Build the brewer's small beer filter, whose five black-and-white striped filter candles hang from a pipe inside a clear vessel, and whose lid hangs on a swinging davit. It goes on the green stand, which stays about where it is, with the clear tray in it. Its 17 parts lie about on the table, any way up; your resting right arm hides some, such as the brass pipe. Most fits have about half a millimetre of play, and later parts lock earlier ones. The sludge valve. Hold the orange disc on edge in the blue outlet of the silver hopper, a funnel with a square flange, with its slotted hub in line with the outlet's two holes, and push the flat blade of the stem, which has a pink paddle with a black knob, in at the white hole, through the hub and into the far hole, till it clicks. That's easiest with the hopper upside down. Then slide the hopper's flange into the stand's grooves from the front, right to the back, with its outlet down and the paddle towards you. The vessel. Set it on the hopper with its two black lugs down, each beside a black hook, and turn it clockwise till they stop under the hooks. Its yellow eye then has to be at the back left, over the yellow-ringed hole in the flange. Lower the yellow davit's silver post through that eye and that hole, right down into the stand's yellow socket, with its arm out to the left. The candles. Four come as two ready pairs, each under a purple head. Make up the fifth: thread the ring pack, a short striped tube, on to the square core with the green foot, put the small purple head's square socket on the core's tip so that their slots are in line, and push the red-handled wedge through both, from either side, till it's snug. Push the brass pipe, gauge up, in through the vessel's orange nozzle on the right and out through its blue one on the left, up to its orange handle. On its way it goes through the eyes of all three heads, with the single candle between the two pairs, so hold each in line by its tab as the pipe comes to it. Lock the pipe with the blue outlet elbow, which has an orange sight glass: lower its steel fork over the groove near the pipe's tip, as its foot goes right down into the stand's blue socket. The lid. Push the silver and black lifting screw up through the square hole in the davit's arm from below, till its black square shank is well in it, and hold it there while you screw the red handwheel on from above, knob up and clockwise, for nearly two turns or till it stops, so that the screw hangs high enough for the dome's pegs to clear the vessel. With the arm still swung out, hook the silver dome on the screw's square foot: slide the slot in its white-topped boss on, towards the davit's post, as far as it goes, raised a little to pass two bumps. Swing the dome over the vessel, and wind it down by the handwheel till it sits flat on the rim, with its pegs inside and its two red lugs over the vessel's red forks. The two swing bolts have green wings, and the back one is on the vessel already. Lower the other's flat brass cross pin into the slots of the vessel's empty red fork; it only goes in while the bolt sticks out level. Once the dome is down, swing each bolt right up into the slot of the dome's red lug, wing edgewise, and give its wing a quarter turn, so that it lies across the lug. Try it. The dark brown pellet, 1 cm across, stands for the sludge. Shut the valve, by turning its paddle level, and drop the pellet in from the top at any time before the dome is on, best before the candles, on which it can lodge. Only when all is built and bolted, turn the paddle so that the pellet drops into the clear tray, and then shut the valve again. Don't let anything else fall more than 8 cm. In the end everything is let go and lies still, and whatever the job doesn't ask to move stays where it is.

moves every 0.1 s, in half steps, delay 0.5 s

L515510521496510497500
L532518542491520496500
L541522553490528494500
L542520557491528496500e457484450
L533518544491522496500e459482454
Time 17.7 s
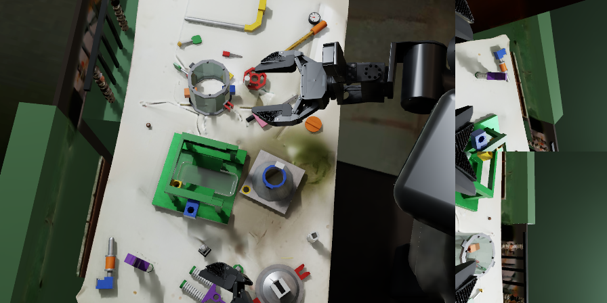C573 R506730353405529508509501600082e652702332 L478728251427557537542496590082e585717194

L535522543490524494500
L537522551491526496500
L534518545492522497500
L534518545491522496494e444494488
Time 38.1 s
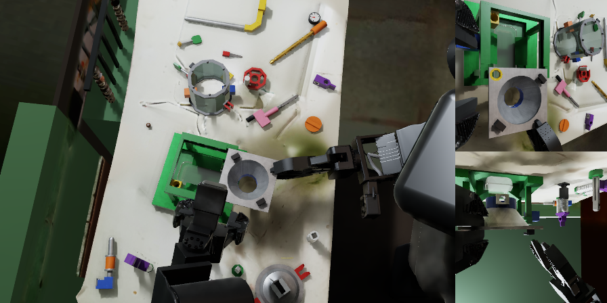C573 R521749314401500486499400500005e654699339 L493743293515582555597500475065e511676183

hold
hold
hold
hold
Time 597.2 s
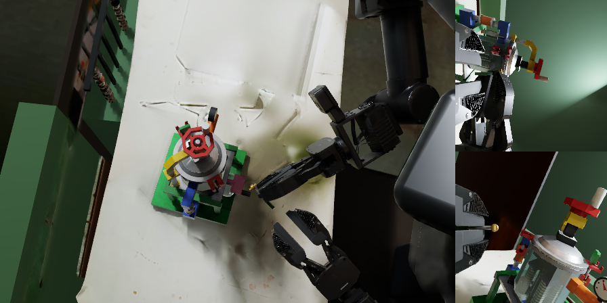C573 R513727296413516453492589545005e580686394 L524729285432489572572474564022e536700177

L491500509
L484500517
L480498519
L483498515499500498500
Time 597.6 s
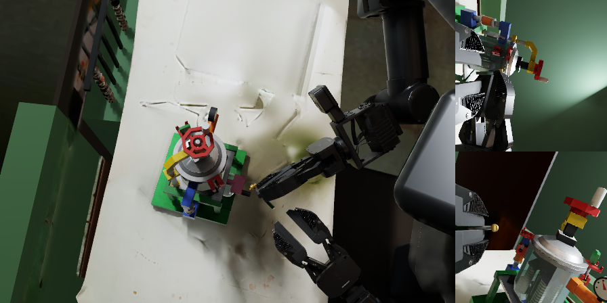C573 R513727296413516453492589545005e581686394 L525729286431488571571474565022e537701178

L489500510
L493498508500500500495e508504498
L494498510500500500495e508504498
L489500505
L488500508
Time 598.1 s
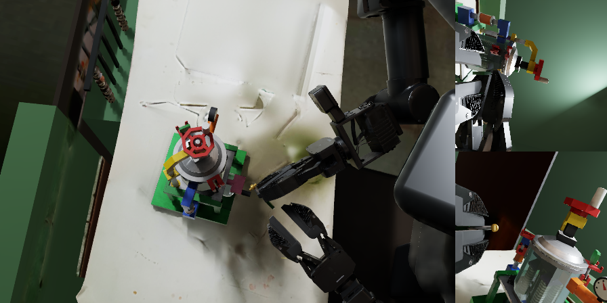C573 R513727296413516453492589545005e581686394 L522729288431489571571473565022e535701180

L491498509
L495498507
hold
hold
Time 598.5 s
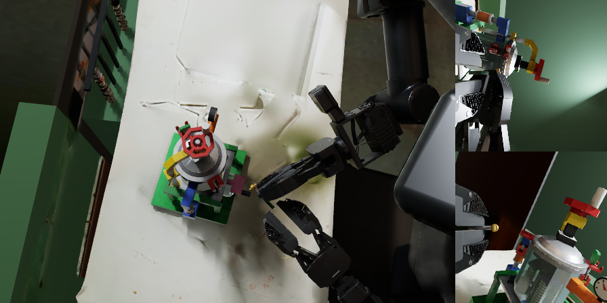C573 R513727296413516453492589545005e581686394 L520729290431489571571473565018e536702180

hold
hold
L500500500500500500483
L500500500500500500483
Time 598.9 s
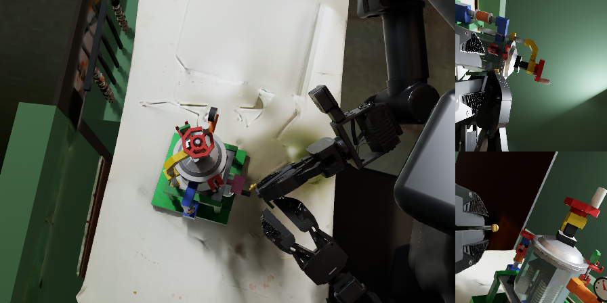C573 R513727296413516453492589545005e581686394 L519729291430489571571473565017e535702181

L500500500500500500489
hold
hold
hold
hold
